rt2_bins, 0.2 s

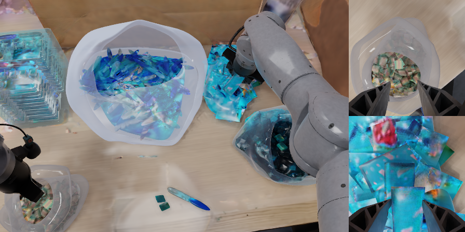R 604 -289 76, 21 -4 -98, -73 -67 -13, 33. L 307 279 175, 0 0 -100, -68 -73 0, 30. Camera 97 -15 843, 46 -7 -88, -14 -99 0

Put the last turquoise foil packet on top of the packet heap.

0 128 129 128 128 128 129 167 128 128 128 128 128 128 164
